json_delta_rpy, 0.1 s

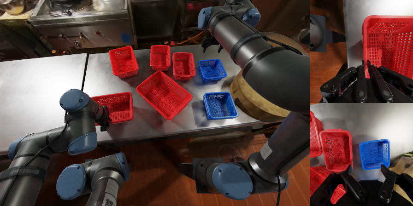R 694 -372 208, -1 0 -100, -3 -100 0, 88. L 264 236 133, 7 1 -100, 99 15 7, 10. Camera 70 -20 768, 43 1 -90, 0 -100 -1

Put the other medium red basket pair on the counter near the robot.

{"left": {"position": {"x": 0.0, "y": 0.1, "z": -5.4}, "grip": 0.00}}
